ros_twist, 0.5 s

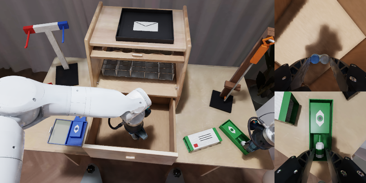R 352 -529 21, 10 7 -99, 58 -81 0, 31. L 364 -8 80, 0 0 -100, -74 -68 0, 53. Camera 83 -40 821, 56 3 -83, 5 -100 0

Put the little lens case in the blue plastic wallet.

right_twist: {linear: {x: -0.001, y: 0.006, z: 0.075}, angular: {x: 0.00, y: 0.00, z: 0.00}}
right_gripper: {position: 0.026}
left_twist: {linear: {x: -0.003, y: 0.052, z: 0.051}, angular: {x: 0.03, y: -0.08, z: -0.15}}
left_gripper: {position: 0.043}
